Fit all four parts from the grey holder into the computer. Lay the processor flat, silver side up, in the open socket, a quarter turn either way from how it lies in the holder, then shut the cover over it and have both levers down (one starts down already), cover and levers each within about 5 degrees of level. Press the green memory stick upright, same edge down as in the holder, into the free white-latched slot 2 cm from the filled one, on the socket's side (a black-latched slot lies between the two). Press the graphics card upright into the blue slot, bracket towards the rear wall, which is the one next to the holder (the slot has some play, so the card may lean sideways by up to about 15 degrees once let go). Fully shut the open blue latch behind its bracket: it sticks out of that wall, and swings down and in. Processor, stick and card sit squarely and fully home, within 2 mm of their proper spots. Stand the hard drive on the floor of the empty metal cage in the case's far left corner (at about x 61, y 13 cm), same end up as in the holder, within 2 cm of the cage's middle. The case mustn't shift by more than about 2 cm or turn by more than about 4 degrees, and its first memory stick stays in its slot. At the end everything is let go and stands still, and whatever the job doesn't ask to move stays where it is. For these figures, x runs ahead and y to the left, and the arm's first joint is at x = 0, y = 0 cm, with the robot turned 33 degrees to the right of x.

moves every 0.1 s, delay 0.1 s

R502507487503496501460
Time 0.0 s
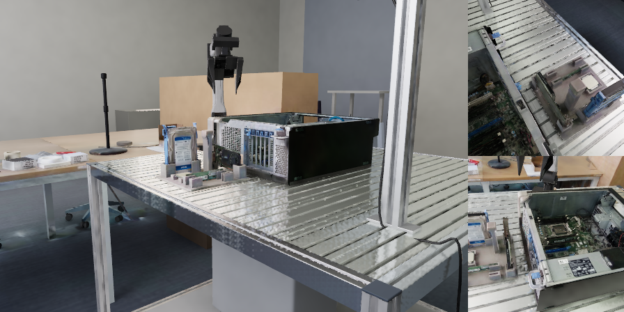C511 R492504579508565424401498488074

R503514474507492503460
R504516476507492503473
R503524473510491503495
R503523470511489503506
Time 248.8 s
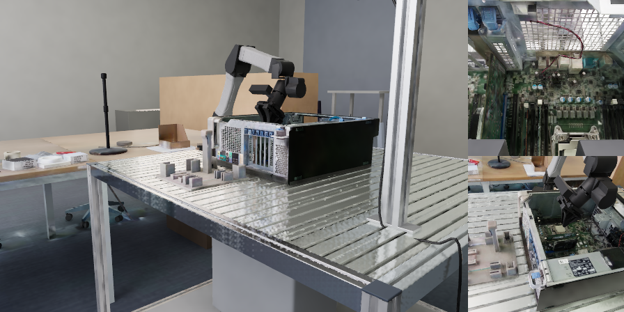C511 R531542581454582466438498579015

R518470501496501497500
R513487497496502497500
R506497495498503498500
R503500496499503499500
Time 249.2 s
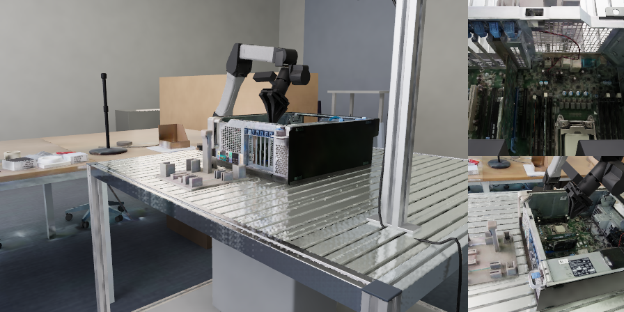C511 R535533583456582463437501578015

R503500496
R503500496
R503502496
R502504497
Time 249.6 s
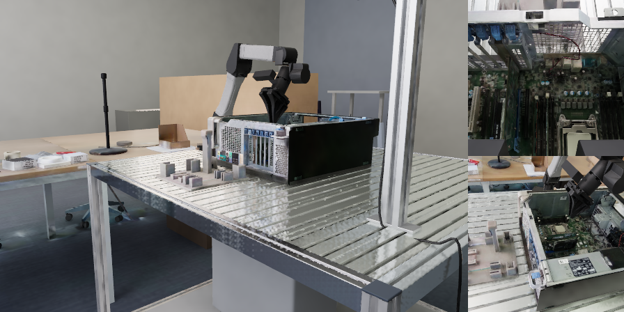C511 R536531582457582463439504579015

R501506499
R500506500
R499503500
hold
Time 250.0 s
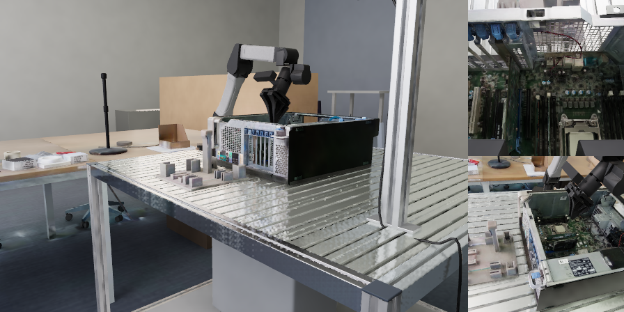C511 R536532582456582463439503579015

hold
hold
hold
hold
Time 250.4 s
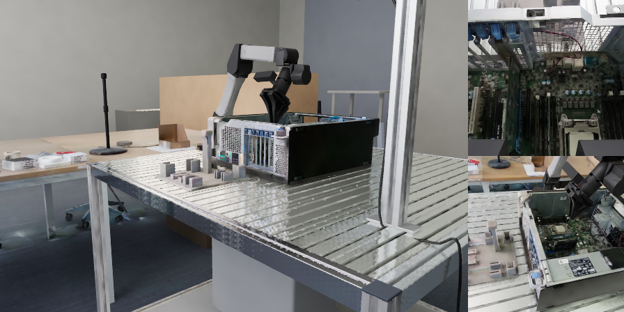C511 R536532582456582463439503579015

hold
hold
hold
hold
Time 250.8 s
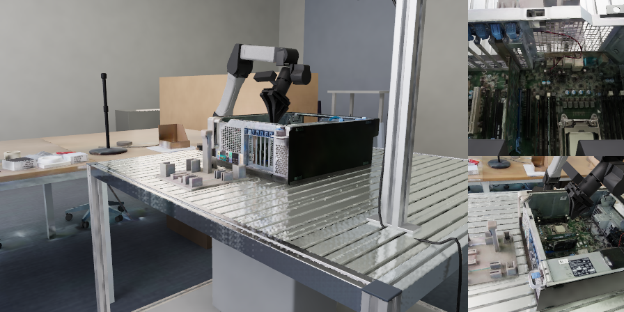C511 R536532582456582463439503579015

hold
hold
hold
hold
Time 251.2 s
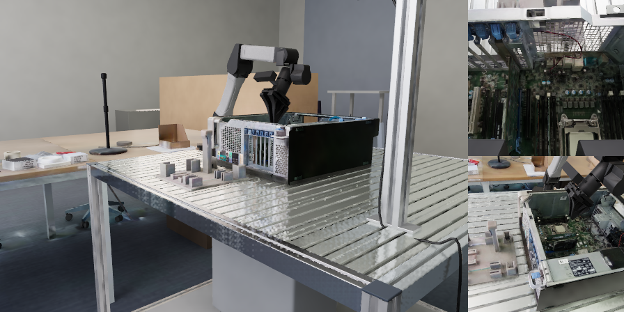C511 R536532582456582463439503579015

done
